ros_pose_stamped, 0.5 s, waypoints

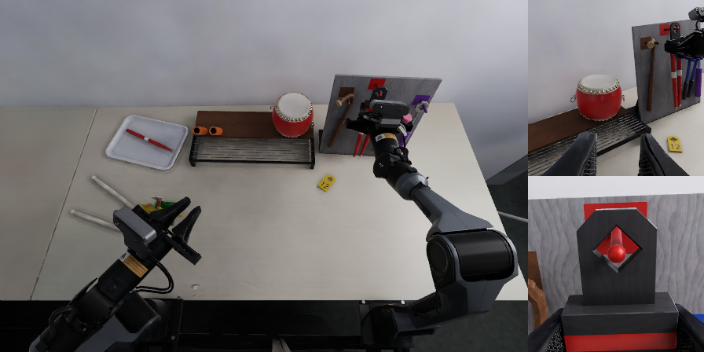R 520 -282 243, 97 -6 -24, -6 -100 0, 56. L 194 162 327, 81 -57 -11, -58 -81 -3, 22. Camera 0 0 850, 45 3 -89, 2 -100 -2
right_pose: {position: {x: 0.5199, y: -0.2823, z: 0.2427}, orientation: {x: 0.787, y: -0.022, z: 0.617, w: 0.018}}
right_gripper: {position: 0.0558}
left_pose: {position: {x: 0.1936, y: 0.1625, z: 0.3267}, orientation: {x: 0.706, y: -0.236, z: 0.640, w: 0.193}}
left_gripper: {position: 0.0224}

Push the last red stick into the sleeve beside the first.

right_pose: {position: {x: 0.5357, y: -0.2835, z: 0.2408}, orientation: {x: 0.788, y: -0.025, z: 0.615, w: 0.021}}
right_gripper: {position: 0.0141}
left_pose: {position: {x: 0.1941, y: 0.1632, z: 0.3268}, orientation: {x: 0.707, y: -0.236, z: 0.639, w: 0.192}}
left_gripper: {position: 0.0222}
